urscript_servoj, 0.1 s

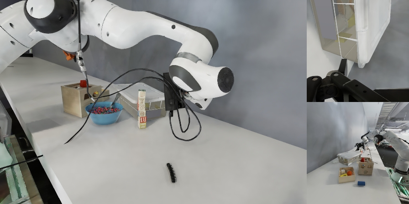R joints -25 50 -32 -70 82 72 -36, 640 -281 158, 39 84 -37, 14 35 93, 88. Camera 55 -740 356, 68 66 -32, 71 -71 6
servoj([-0.4316, 0.8722, -0.5538, -1.2291, 1.4254, 1.2530, -0.6352])
rq_move(0)

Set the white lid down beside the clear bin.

servoj([-0.4900, 0.9637, -0.5181, -1.0951, 1.4629, 1.2223, -0.5812])
